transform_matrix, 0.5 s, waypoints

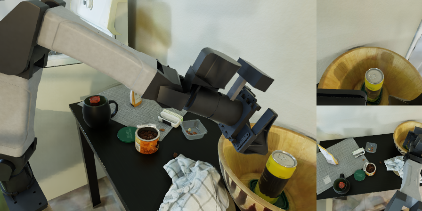R 413 -381 212, 71 -61 -36, -64 -76 2, 72. Camera 1 -464 503, 62 59 -52, 71 -70 6
matrix: 0.283 -0.645 0.710 0.413 -0.217 -0.764 -0.607 -0.381 0.934 0.018 -0.356 0.212; gripper: 0.072

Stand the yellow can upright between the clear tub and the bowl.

matrix: 0.244 -0.686 0.685 0.416 -0.231 -0.727 -0.646 -0.399 0.942 -0.001 -0.336 0.180; gripper: 0.073
